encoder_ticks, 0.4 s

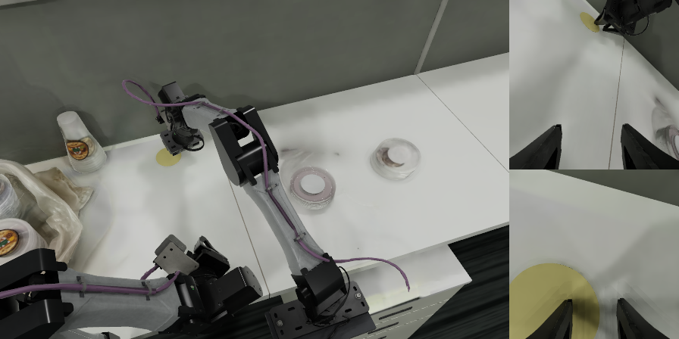R joints 17 150 123 -38 -4 0, 569 -23 15, 39 20 -90, 32 -95 -7, 30. L joints -84 79 28 -15 -65 -107, 174 -2 126, 92 -8 -39, 20 -75 63, 40. Camera -221 4 855, 60 -20 -78, -32 -95 0
2241,3751,3451,1616,2001,2052,30,1093,2943,2363,1876,1312,832,40

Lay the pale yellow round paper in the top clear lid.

2241,3753,3454,1616,2000,2052,0,1093,2943,2363,1876,1312,832,40
